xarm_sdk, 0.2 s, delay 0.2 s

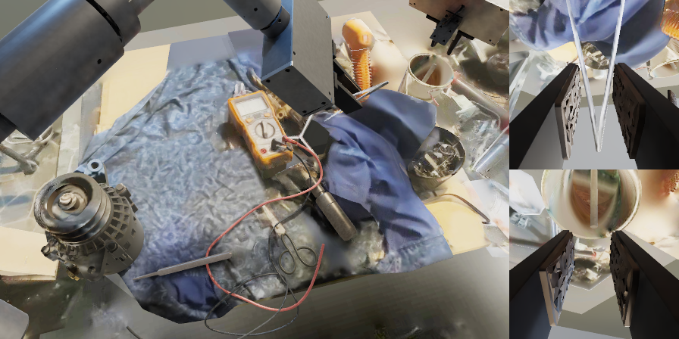R 624 -280 155, 19 -29 -94, 83 57 -1, 23. L 506 -36 216, -21 -63 -74, 95 -32 1, 20. Camera 196 187 647, 47 -13 -87, -26 -97 0
right.set_servo_cartesian([624.3, -280.0, 154.9, -179.7, 20.3, 124.5])
right.set_gripper_position(246)
left.set_servo_cartesian([506.4, -35.5, 216.1, 179.5, 41.9, 70.9])
left.set_gripper_position(221)

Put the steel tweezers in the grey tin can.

right.set_servo_cartesian([622.5, -274.0, 154.5, -182.0, 18.8, 122.3])
right.set_gripper_position(243)
left.set_servo_cartesian([506.1, -35.6, 216.0, 179.4, 41.9, 70.9])
left.set_gripper_position(196)
